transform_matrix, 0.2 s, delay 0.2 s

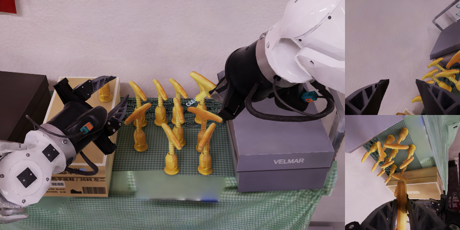R 515 -38 297, 46 45 -77, -85 47 -25, 12. L 583 131 231, 86 -50 -7, -37 -54 -76, 45. Camera 14 5 728, 71 3 -70, 3 -100 -2
right matrix: -0.247 -0.850 0.465 0.515 -0.765 0.465 0.445 -0.038 -0.595 -0.246 -0.765 0.297; gripper: 0.012
left matrix: -0.344 -0.367 0.865 0.583 -0.682 -0.536 -0.498 0.131 0.646 -0.761 -0.066 0.231; gripper: 0.045

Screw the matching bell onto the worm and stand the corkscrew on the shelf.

right matrix: -0.248 -0.849 0.466 0.515 -0.765 0.467 0.444 -0.038 -0.594 -0.246 -0.765 0.297; gripper: 0.000
left matrix: 0.118 -0.390 0.913 0.632 -0.408 -0.857 -0.313 0.170 0.905 -0.336 -0.260 0.181; gripper: 0.046
